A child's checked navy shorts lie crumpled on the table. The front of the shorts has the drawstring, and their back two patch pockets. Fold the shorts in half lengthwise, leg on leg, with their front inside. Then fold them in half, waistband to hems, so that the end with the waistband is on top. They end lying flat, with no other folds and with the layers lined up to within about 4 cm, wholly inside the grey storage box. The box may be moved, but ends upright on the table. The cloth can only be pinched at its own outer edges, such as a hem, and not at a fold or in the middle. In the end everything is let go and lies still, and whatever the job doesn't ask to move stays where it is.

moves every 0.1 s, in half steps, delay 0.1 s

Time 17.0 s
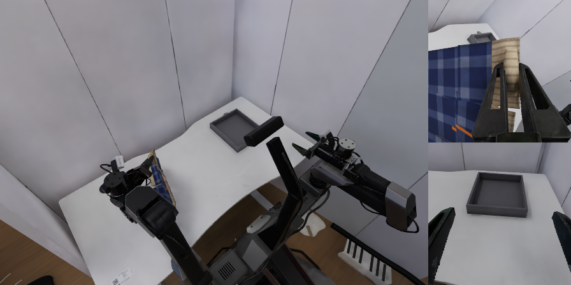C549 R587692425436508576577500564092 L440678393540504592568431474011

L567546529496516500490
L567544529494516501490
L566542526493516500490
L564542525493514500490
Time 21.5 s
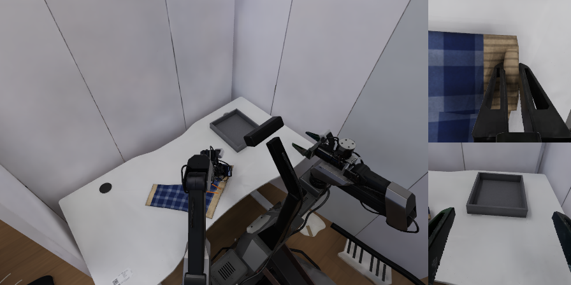C549 R587692425436508576577500564092 L514744422554566552584458466011

L500500500500500500523
L500500500500500500523
L500500500500500500518
hold
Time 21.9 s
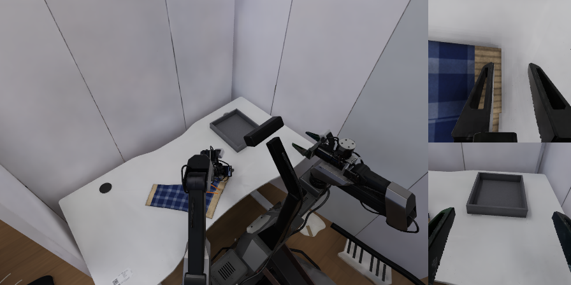C549 R587692425436508576577500564092 L514744422554566552584458466033

hold
hold
hold
R486494519491500492500 L481482486
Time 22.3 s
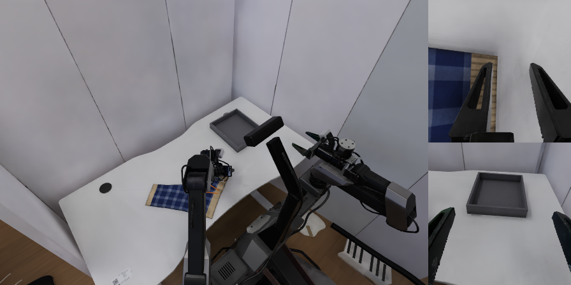C549 R587692426436508576577500564092 L514744421554566552584458465034

R470488538482500487500 L461464471
R471492536481500486500 L459460475
R471496539482500487500 L449456480
R466496545482500484500 L444460473
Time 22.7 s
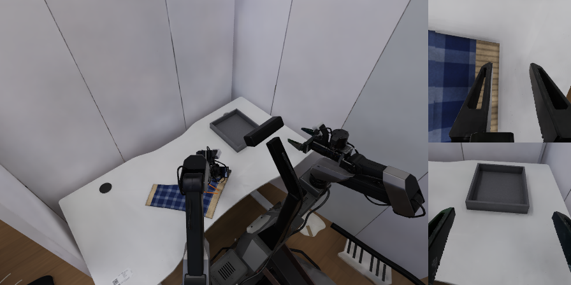C549 R582690432437520575577500564092 L509739417555566551584458464034

R454506552478498482500 L428466468
R454510556478498482500 L423468469
R456514553479498485500 L423472472
R461518556481502486500 L423476472
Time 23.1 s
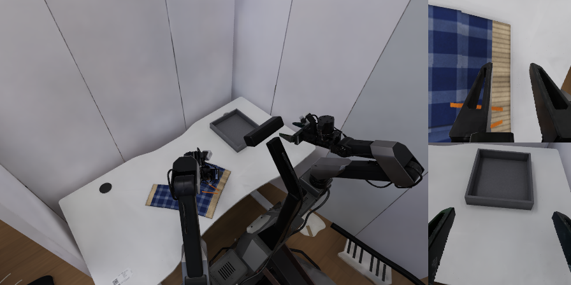C549 R574691441439537570576501565092 L497735411555566551583458464034

R458526554482500484500 L422478471
R457530551482500484500 L422482471
R455532543484500488500 L422482471
R454534537486498489500 L420482470
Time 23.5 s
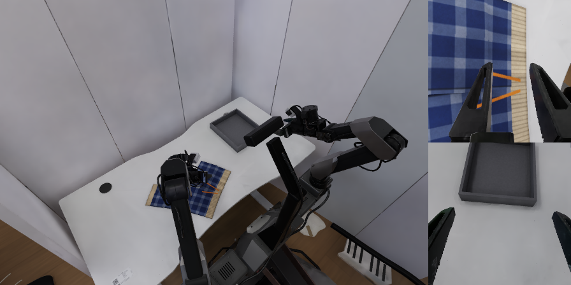C549 R566696451444551566576501565092 L484732405555566551583458464034

R455536531486496489500 L423484472
R455536519487496490500 L423484472501494498500
R453534508491496492500 L421482472
R452532498491494492500 L421482472
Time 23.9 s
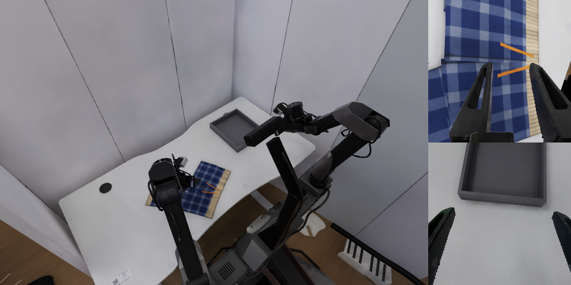C549 R557704455447560559575501566092 L470730398556566551583457464034

R448530485493492493488 L420482474
R446526474494492494488 L421484472
R446526469496492495493 L423486472
R445522459497490498500 L423488472
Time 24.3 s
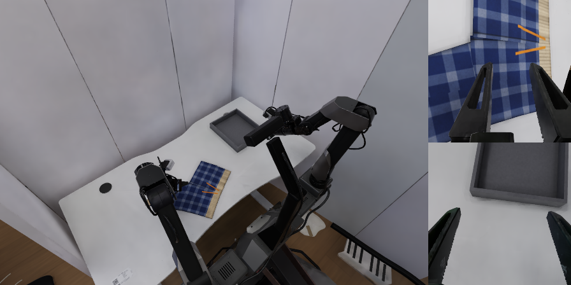C549 R549708451447564556573500568081 L458727394555566551583458464034

R443520451497488498500 L424490470
R442518446498488496500 L423490472
R442518446499488497486 L424492470
R441520443499488497486 L422492471
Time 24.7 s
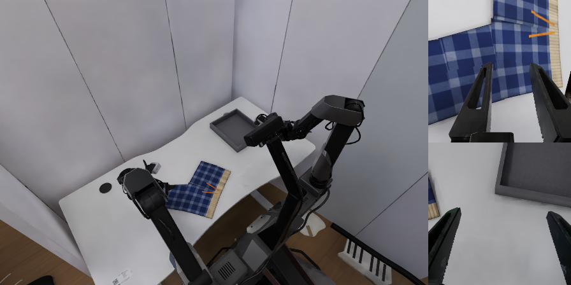C549 R539712442445566552569500573076 L446724388555566551583458463034

R443520444498488496492 L424492470
R442518446497488498485 L424494470498494499500
R442518446497490498485 L423494469
R445520445499490497491 L424494470
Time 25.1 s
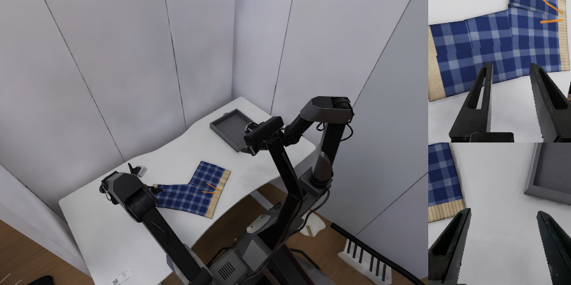C549 R528715432443567547565501576055 L433722383555566551583459464034

R443520444499488497485 L442500476
R443520444498488496486 L463504484
R444518447498490496491 L476502490
R445518445499490497493 L485500493
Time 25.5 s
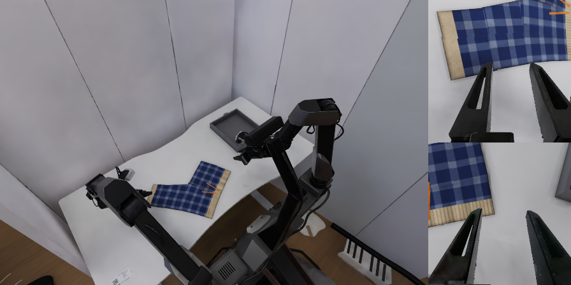C549 R517719421441569542559500581039 L425721380555566552584458465034

R445520445499490497495 L490502496
R445520445498490496500 L495502497
R445520445498490496500 L497500498
R443518444499490497500 L497500498
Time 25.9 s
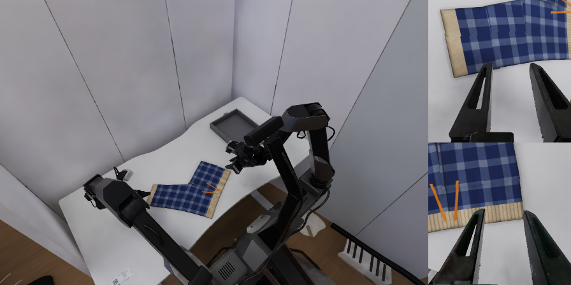C549 R508722412440571538554500584036 L424721380555566552584458465034

R445520445499490497500 L497500498
R446520446499490497500
R446520446499492497500
R445518445498492499500
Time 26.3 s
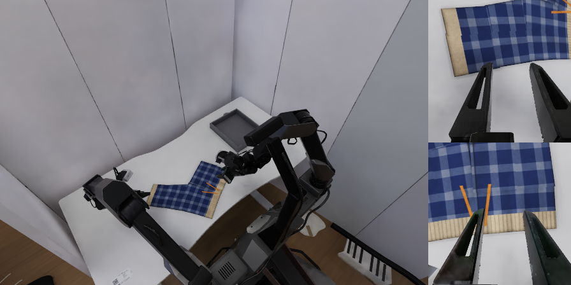C549 R496726401440572534549499587036 L424721379554566552584458466034

R445520445497490498500
R445520445498490496500
R445520445499490497500
R444520442498490499500
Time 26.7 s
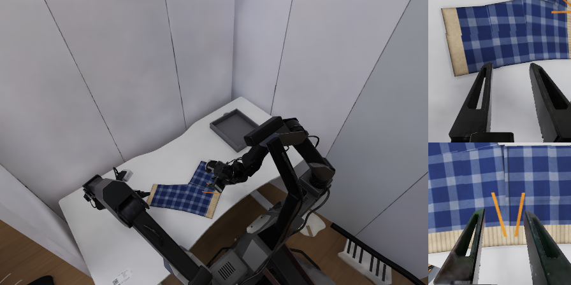C549 R486730391439573530543499590036 L424721379554566552584458466034

R446520443497490498500
R446520443498490496500
R445518445499492497500
R446520443498492499500
